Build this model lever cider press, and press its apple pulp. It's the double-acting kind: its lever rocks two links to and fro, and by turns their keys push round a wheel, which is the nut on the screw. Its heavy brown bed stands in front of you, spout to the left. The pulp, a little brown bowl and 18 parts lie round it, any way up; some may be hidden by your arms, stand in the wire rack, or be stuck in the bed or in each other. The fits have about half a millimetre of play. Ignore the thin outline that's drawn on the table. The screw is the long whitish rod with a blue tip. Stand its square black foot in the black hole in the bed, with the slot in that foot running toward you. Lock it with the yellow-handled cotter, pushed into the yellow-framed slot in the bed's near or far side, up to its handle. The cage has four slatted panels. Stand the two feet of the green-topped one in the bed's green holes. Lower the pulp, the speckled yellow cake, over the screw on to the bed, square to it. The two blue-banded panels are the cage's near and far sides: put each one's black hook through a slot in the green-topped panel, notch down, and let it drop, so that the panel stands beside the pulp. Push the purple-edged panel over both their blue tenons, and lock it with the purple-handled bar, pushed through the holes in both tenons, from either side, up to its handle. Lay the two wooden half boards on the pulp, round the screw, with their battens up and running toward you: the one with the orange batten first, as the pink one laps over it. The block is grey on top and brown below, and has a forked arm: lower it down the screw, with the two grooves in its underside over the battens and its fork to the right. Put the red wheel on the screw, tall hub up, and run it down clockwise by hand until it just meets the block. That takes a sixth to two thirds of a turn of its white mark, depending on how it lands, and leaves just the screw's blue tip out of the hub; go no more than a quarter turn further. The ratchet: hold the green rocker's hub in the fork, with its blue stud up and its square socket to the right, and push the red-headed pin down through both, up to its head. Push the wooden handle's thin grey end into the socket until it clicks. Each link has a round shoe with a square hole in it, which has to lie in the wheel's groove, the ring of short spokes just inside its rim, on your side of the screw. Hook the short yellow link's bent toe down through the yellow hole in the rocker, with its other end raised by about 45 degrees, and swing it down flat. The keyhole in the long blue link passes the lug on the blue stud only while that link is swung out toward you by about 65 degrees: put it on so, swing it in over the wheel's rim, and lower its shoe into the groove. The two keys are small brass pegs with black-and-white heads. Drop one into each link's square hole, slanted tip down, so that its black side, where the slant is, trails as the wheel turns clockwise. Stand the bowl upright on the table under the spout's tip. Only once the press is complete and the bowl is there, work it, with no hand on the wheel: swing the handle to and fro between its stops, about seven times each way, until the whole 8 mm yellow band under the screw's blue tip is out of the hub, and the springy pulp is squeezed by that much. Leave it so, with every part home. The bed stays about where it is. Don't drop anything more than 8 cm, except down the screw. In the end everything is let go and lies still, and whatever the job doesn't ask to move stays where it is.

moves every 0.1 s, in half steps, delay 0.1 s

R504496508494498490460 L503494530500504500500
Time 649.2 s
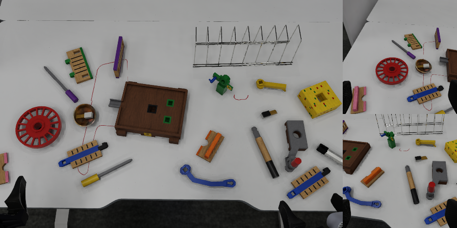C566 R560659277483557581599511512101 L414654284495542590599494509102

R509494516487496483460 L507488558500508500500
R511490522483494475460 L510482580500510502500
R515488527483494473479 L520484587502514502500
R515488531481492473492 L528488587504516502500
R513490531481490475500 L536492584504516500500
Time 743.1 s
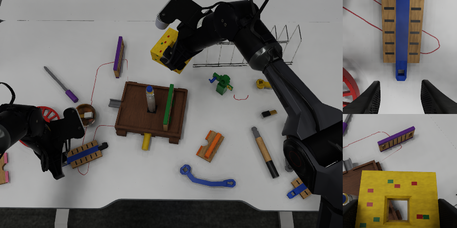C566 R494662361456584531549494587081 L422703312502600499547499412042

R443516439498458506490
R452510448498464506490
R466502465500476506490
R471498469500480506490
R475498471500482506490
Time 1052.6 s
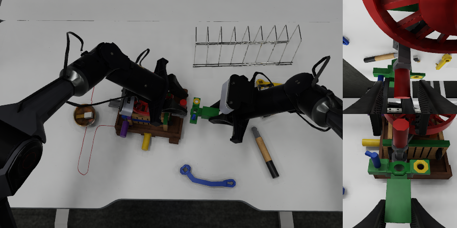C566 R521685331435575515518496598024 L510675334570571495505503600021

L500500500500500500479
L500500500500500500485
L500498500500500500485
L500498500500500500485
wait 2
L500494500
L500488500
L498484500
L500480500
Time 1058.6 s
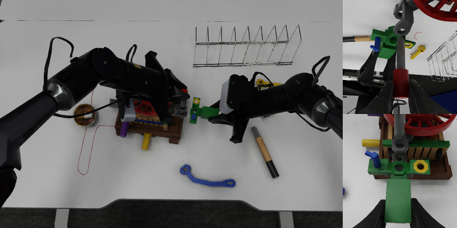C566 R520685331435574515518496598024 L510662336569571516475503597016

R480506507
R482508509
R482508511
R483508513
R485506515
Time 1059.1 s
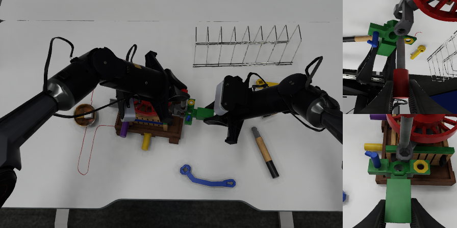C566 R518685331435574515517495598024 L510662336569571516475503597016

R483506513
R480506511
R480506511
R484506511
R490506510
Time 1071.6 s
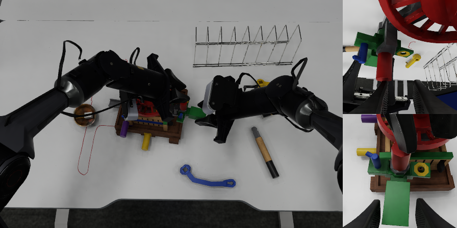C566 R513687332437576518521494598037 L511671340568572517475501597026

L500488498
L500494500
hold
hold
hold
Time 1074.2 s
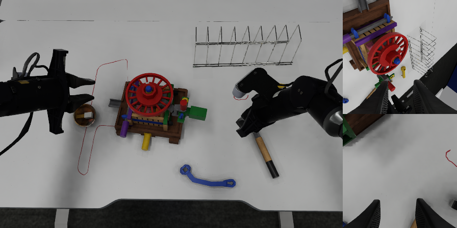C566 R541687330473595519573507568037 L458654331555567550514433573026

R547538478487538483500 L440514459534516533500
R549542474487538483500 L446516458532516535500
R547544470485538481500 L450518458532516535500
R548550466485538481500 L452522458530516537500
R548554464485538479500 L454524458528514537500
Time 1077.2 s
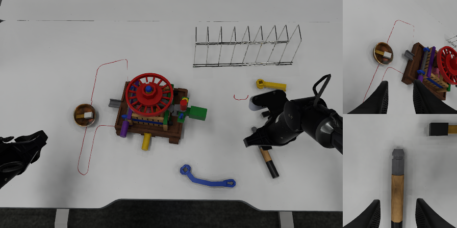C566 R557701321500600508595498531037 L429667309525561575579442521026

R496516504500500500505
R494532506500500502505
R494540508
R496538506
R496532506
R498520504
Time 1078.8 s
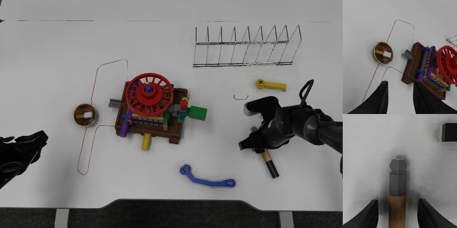C566 R556713323500600508595498532041 L429667309525561575579442520026

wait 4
R500500500500500500460
R500500500500500500460
R500500500500500500474
R500500500500500500484
R500500500500500500484
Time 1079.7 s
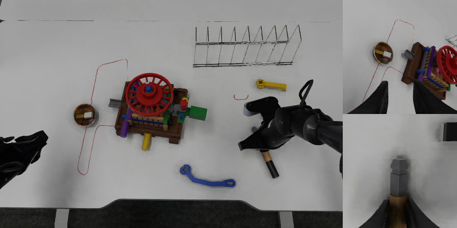C566 R556713323499600508595498531016 L429667309525561575579442520026

R500500500500500500484
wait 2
R500476500
R500454500
R500440500506488490490
R498434504511478479490
R496446506517472473490
R499454512521468469490
R499460514523468469490
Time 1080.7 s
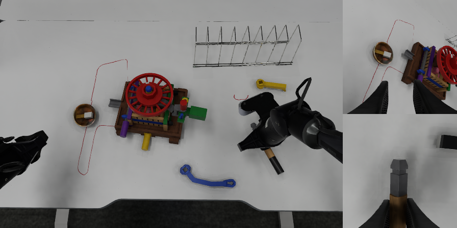C566 R554705323507599514589487543016 L429667309525561575579442520026

R499462514523468469490
R495464512523468471490
R493464514523466471490
R487462515525466473490
R485462515525466473490
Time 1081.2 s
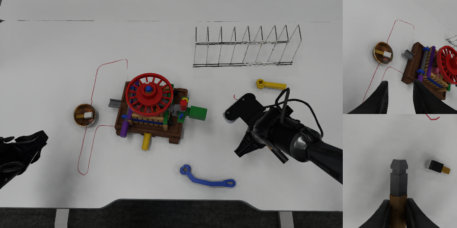C566 R552699326520593532571464560016 L429667309525561575579442520026

R479462515527466475490
R475462515527466477490
R467462516529466479490
R463462514529464481490
R460462512527466485490
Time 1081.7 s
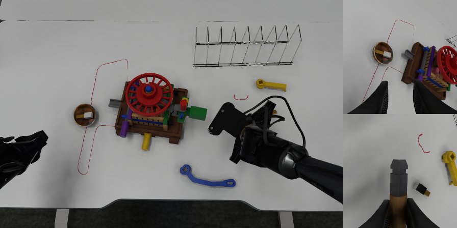C566 R545695328521582552546444569016 L429667309525561575579442520026

R464464510525470487490
R468470507522476489490
R474474505518480493490
R480476505516484495490
R486478505514488495490
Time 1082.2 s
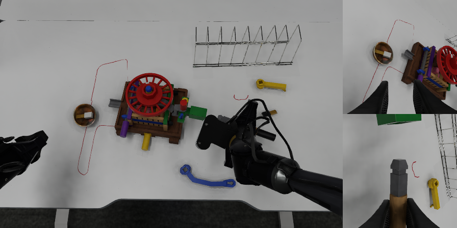C566 R538692328515574566527433569016 L429667309525561575579442520026

R486478505514490497490
R486478505512490497490
R486478505512490497490
R486478505512490497490
R492480504510494500490
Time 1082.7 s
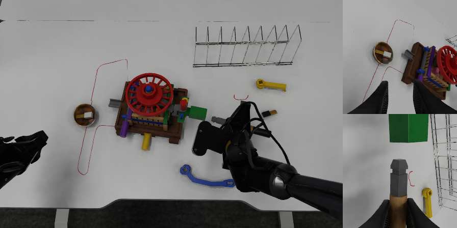C566 R534691328510570570518429568016 L429667309525561575579442520026

R498482506508498500490
R502484506506500502490
R502484506506502502490
R502484506506502502490
R502484506506502502490
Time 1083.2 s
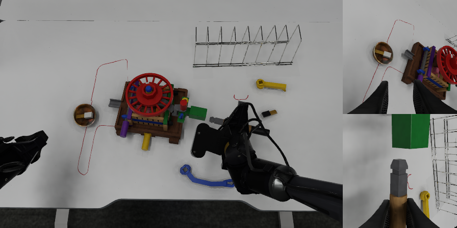C566 R533690328509570571517428568016 L429667309525561575579442520026

R502486504
R502490504
R504494502
R504496502
hold
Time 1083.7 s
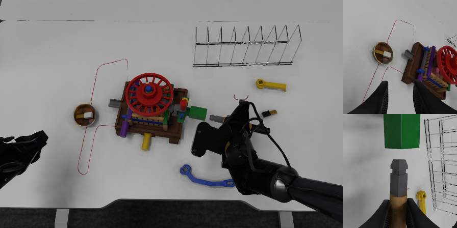C566 R533688329509568573518427566016 L429667309525561575579442520026

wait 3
R494500502
R488500503500502498490
R484498505498504496490
R486502505
R492508500
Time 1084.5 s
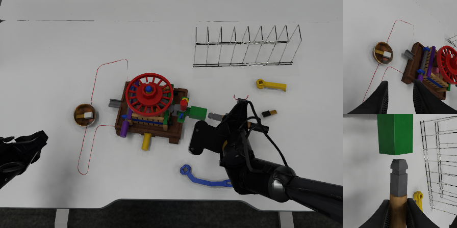C566 R531687330510567573518426565016 L429667309525561575579442520026

R498510498
R498508500
R498508500
R498508500
R498508500
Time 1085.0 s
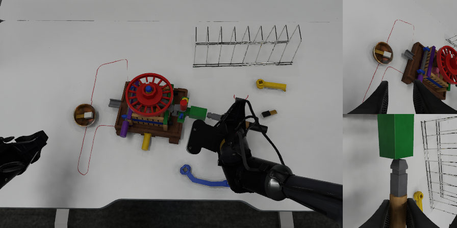C566 R531687330511568573518427565016 L429667309525561575579442520026

R498504500
hold
hold
hold
R498500500
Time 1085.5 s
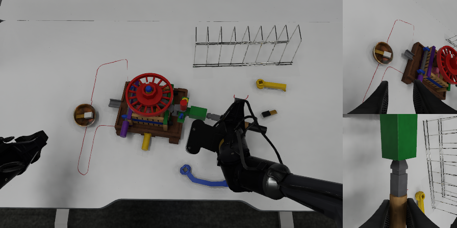C566 R531688330512568572518427566016 L429667309525561575579442520026

R494502500
R492502502
R490500502
R488500505
R486500505
R488500505
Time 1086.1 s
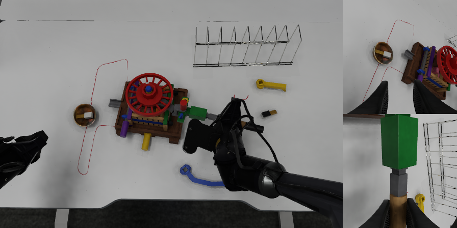C566 R529688330512568572518427566016 L429667309525561575579442520026

R486500505
R486500505
R486498503
R486498503
R480500505
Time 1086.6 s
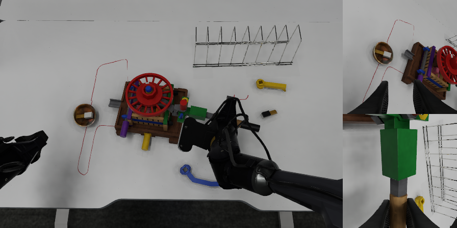C566 R527688331513568572518427566016 L429667309525561575579442520026

R476500505
R472498505500496504490
R466498506500494506490
R464500506500494508490
R460498506498492510490
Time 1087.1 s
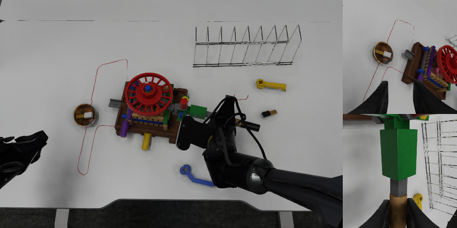C566 R527688331517567572518426565016 L429667309525561575579442520026

R500500500500500500490
hold
R496500500
R494502500
R486502503500494504490
R480502503500492508490
R480502503500492508490
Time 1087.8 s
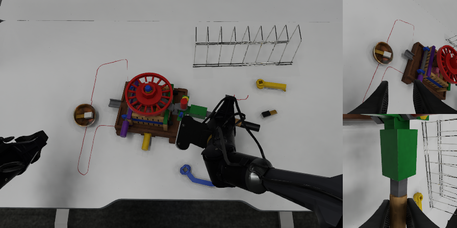C566 R527688331517567572518426565016 L429667309525561575579442520026

R478502505498490510490
R470502505499486512490
R466500504499484512490
R462500504499484512490
R456498504499484514490
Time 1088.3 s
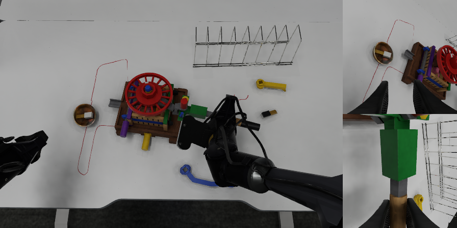C566 R527688332515568572518426565016 L429667309525561575579442520026

R454498504499484514490
R450496502499484512490
R444494501499484512490
R440492501499484512490
R434492503498482510490
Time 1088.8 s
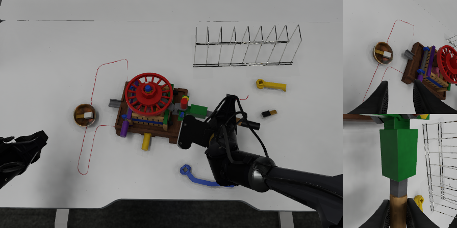C566 R528689332515568572518427566016 L429667309525561575579442520026

R430490503498478510490
R428492503498478510490
R426494501501476516490
R422494502501474520490
R422496500499474520490
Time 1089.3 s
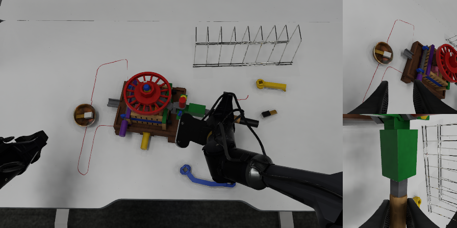C566 R526688333515568572515427566016 L429667309525561575579442520026

R420496498499476520490
R418494496499478520490
R416494496499478520490
R418492496499478518490
R420492494499478518490
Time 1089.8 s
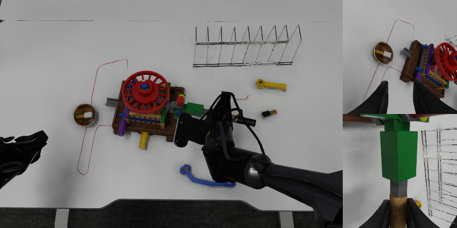C566 R525688334513568572516427566016 L429667309525561575579442520026

R430494493499480516490
R440496495499482514490
R472496497500492506490
R482496499500496504490
R488496499
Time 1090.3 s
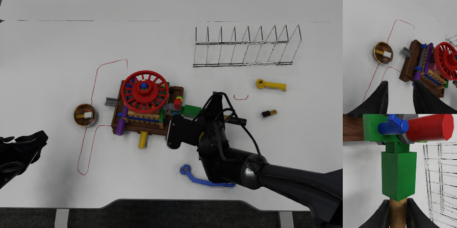C566 R519688333507569572515428567016 L429667309525561575579442520026

R490496500500498502490
R494498500
R500498500500500500490
R500498500
R504498500500502498490
R510500500500504496490
R512500499
R516500501500506496490
R522502501500508494490
R522502501500508494490
R520502501500506496490
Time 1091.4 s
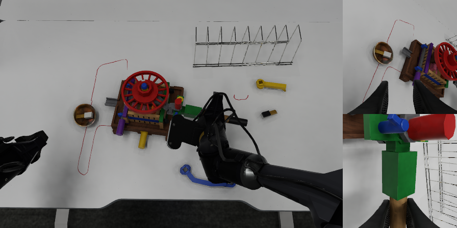C566 R520688333508569572515427567016 L429667309525561575579442520026

R516502501500504496490
R514502499
R514502499
R514502499
R514500499
R512502499
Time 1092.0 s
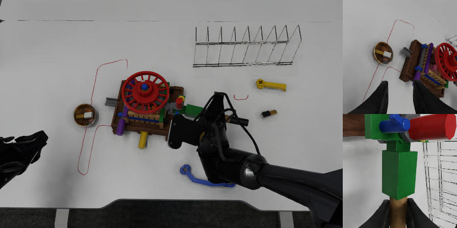C566 R521688333509568572515427567016 L429667309525561575579442520026

R510502500
R508502500
R506502500
R506502500
R504500500
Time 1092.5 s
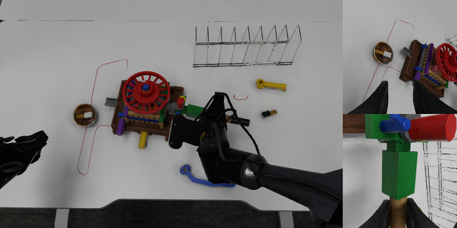C566 R521688333510568572515427567016 L429667309525561575579442520026

hold
hold
hold
R496500500500500502515 L503480514512500495500
R492502500500498502515 L507460528524498491500
R492502500500498502511 L506444538532498489500
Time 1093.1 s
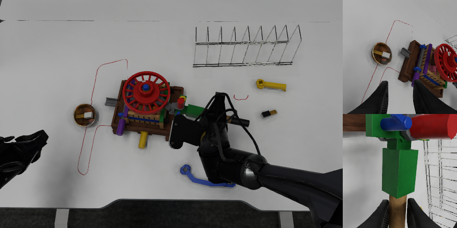C566 R523689333512568572515427567029 L430665311527558577578440517026

R486500499 L500436542536494488500
R481484483500494504500 L497456528526494493500
R480468467500494504500 L495476516514496495500
R485450471496502508500 L494492506
R489438480492508510500 L496496502
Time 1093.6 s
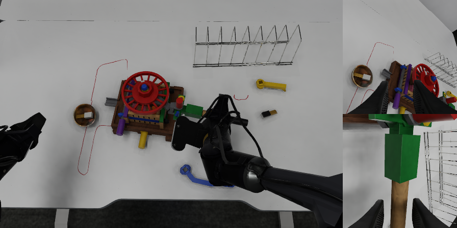C566 R524686330514569571515428567030 L431657317528544586574434510026

R499442518489516517500
R506450548487520519500
R507460558489518519500
R511472564487516519500
R515484569485514521500
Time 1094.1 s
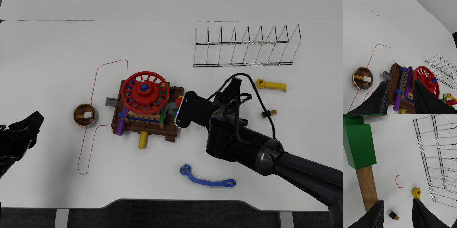C566 R528678336518576562531436570030 L430657317527543586574434510026

R517488571485514521500
R521496571485512521500
R525504571485510521500
R531510573483510523500
R514504551491504516500
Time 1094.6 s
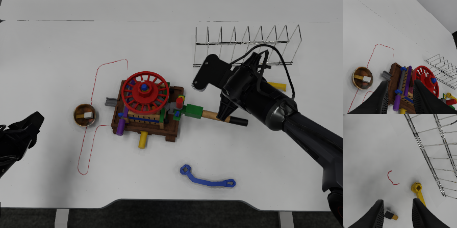C566 R537678348517587547548451573030 L430657317528543586574434510026

R516512547493502516500
R524520549491504518500
R535528558489506523500
R522518549495504518500
R524522543497502518500
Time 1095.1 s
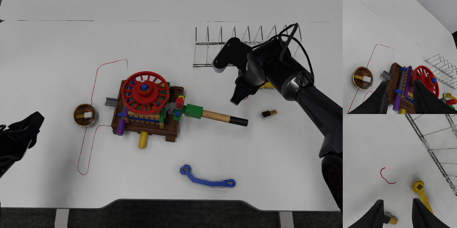C566 R547685356509594532559469575030 L430657317528543586574434510026

R530528543495502518500
R536534546495502520500
R528524541499502516500
R522520535501502514500
R518516533503502514500
